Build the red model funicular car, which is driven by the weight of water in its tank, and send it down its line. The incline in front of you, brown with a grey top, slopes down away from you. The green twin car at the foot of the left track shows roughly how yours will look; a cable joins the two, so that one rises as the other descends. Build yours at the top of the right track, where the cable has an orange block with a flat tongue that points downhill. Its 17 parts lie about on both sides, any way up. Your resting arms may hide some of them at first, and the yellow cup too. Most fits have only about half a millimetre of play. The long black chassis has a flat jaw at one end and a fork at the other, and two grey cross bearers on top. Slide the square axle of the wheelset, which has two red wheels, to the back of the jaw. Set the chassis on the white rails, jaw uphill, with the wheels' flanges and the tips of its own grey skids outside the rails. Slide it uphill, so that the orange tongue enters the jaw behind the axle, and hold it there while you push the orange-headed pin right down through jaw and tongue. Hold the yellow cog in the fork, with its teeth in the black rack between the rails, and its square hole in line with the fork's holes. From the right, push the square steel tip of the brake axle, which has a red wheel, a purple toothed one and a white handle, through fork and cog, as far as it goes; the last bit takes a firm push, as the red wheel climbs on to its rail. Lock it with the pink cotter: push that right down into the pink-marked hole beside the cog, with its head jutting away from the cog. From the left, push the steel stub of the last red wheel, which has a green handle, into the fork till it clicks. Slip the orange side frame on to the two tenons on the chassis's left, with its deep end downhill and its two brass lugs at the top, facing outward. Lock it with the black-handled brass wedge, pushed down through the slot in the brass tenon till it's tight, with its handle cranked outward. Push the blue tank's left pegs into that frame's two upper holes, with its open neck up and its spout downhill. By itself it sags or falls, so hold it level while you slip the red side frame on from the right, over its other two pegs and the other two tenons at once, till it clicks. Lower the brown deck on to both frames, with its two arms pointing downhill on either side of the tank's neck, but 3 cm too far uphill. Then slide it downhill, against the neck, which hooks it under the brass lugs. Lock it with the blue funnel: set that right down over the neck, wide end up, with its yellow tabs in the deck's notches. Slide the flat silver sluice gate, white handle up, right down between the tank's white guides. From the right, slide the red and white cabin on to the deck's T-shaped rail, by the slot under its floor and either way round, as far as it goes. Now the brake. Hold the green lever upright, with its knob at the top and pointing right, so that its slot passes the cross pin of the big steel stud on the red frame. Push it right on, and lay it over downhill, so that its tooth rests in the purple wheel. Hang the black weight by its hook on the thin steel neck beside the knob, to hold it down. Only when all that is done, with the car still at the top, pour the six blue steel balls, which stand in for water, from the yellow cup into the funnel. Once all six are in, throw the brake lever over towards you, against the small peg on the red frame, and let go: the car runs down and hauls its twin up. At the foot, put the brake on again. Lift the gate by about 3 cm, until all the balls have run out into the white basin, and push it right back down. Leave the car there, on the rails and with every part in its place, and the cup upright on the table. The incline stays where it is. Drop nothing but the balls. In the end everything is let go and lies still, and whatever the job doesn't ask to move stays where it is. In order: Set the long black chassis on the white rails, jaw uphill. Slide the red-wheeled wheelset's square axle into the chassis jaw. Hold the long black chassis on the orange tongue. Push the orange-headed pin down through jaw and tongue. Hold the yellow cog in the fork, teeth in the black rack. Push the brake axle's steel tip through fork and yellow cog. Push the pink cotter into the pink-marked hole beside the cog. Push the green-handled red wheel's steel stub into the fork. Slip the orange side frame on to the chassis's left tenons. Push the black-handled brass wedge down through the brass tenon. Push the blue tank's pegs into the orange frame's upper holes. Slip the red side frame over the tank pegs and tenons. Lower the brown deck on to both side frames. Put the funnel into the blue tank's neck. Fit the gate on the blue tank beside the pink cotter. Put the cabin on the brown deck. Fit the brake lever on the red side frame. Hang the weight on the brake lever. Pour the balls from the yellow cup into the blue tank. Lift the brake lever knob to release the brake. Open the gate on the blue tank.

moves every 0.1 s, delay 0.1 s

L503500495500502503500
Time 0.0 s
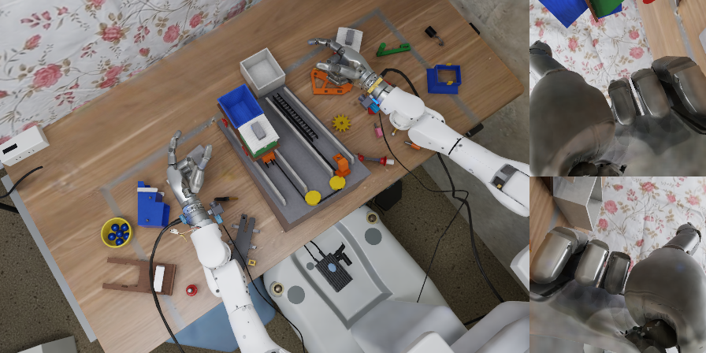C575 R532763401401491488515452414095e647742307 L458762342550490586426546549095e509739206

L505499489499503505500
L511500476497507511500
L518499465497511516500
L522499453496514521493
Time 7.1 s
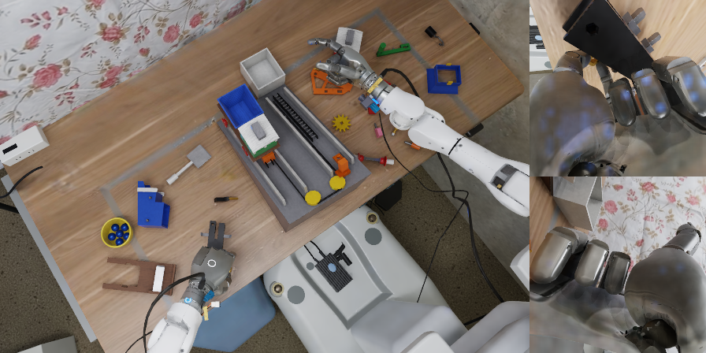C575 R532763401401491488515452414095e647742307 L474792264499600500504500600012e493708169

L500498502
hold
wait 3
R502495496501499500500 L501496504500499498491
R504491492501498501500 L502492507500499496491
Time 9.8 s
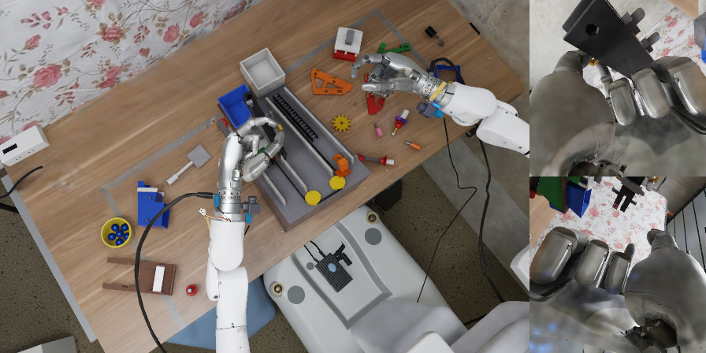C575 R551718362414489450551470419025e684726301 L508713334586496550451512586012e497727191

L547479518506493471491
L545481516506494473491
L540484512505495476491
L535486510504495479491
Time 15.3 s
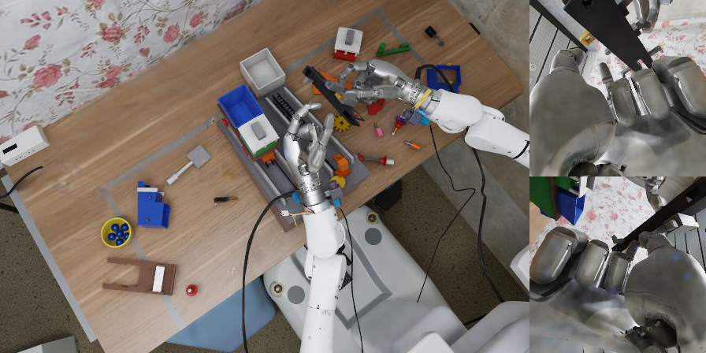C575 R542716357414488450551470420006e680729303 L529706339556441559451534580027e527747196

L479491485
L471488478
L462483470500500502500
L459481465500501503500
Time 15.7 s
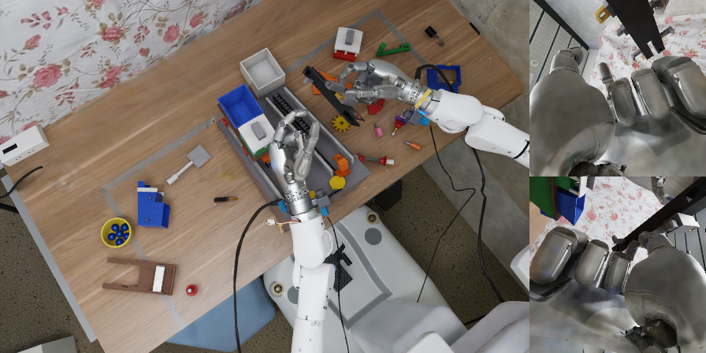C575 R542716357414488450551470420006e680729303 L520703333555441559451534580027e522743190

L497480472502506513500
L537481482504511522500
L559488490504514523500
L563494495503514522500
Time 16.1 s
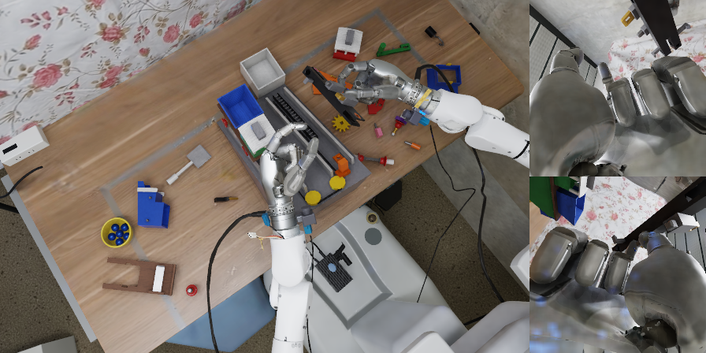C575 R542716357414488450551470420006e680729303 L523696323572452550454521586027e513737181

L564502496503513521500
L564507496503513521500
L563513495502512521500
L562517494502512521500
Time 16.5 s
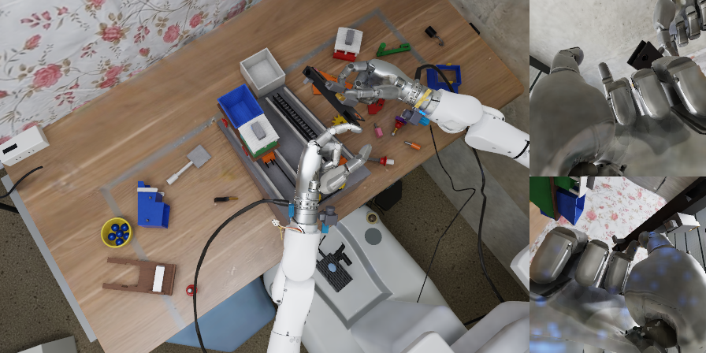C575 R542716357414488450551470420006e680729303 L549698321591476534467505594027e508735185

L560522494502512521500
L558526494502512522500
L555530494501511522505
L553533494501511522505
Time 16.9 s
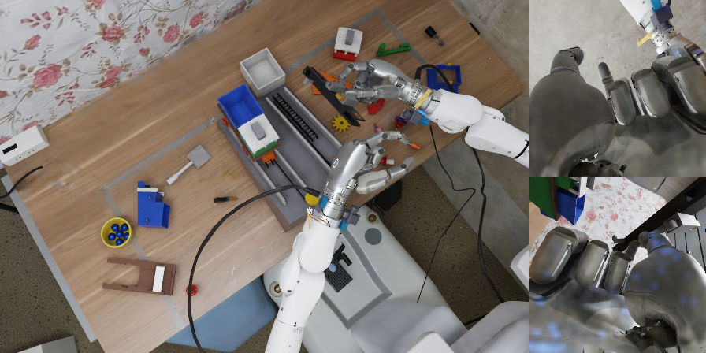C575 R542716357414488450551470420006e680729303 L572709318598507518482495598028e505735191

L549538494501511523500
L545542495501510524500
L540547497501509524500
L537549497501509525500
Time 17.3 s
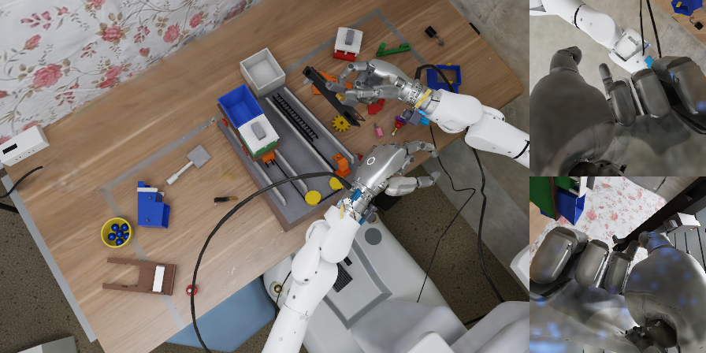C575 R542716357414488450551470420006e680729303 L591727316591540505499491600031e504736199

L530554500500509526500
L525556502500508527500
L516558506501506529500
L511557507501506530500
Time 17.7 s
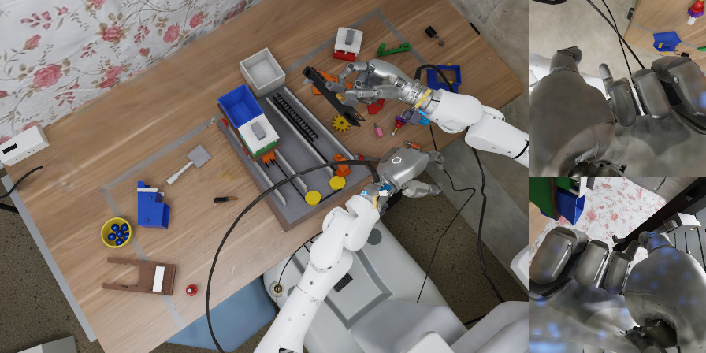C575 R542716357414488450551470420006e680729303 L601750316569572496513493599031e505737209

L502554511501505530500
L496551515501503530500
L488546519502501530500
L484541521503501530500e505493538
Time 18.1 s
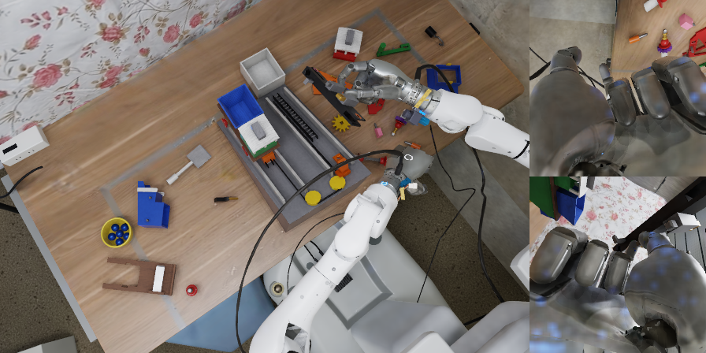C575 R542716357414488450551470420006e680729303 L598775322526597495519500598031e507736223

L480531523503499528500e505491537
L477524524504498527500
L482515523504498522500
L487511521503498518500
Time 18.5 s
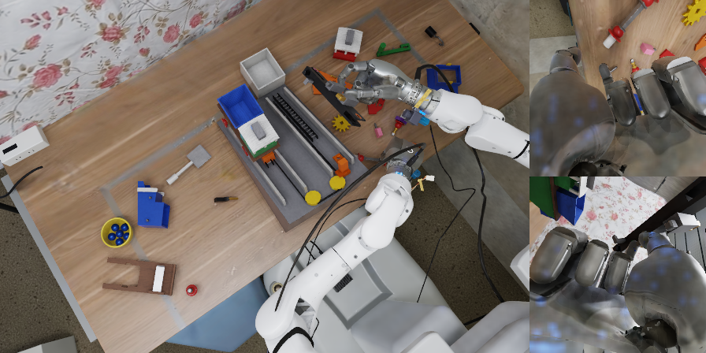C575 R542716357414488450551470420006e680729303 L590785330492600500516502599031e510734234

L497508521503498512500
L507508521502499508500
L509507514501500505500
L506504509
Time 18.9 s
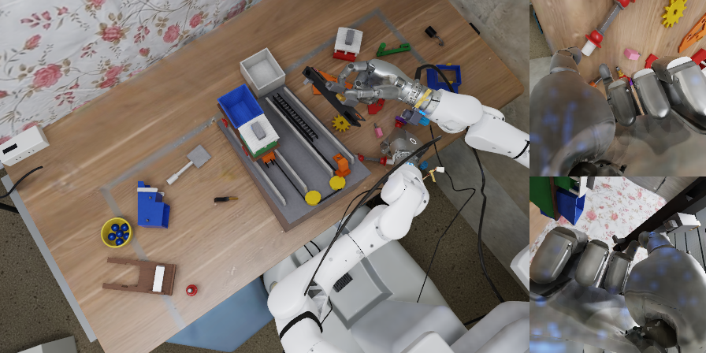C575 R542716357414488450551470420006e680729303 L589789338476597502513501599031e515733242

L502502505
L501500503
hold
hold
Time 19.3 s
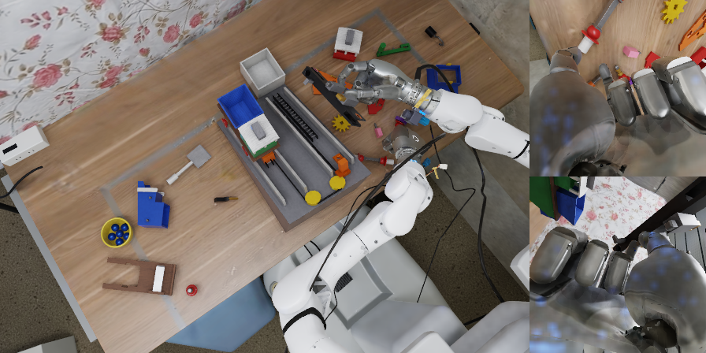C575 R542716357414488450551470420006e680729303 L589789340475597503513501599031e518733245

hold
L499512501495500501500
L498525502489500502500
L496525503492499502500
L495517504497499501500
L497511500
